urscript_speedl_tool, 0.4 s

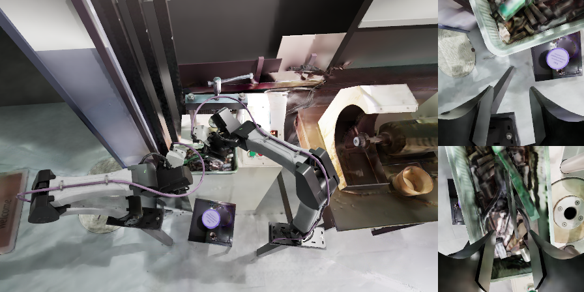R -5 826 422, -58 81 13, 11 -7 99, 41. L -159 835 310, 9 79 60, 95 12 -30, 45. Camera 936, 2 88 48, 100 -2 0

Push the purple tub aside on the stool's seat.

speedl(in_tool([-0.017, 0.004, -0.019, -0.19, -0.02, 0.29]), a=5) # right
rq_move(131) # right
speedl(in_tool([-0.087, 0.075, 0.041, -0.03, 0.03, 0.11]), a=5) # left
rq_move(125) # left
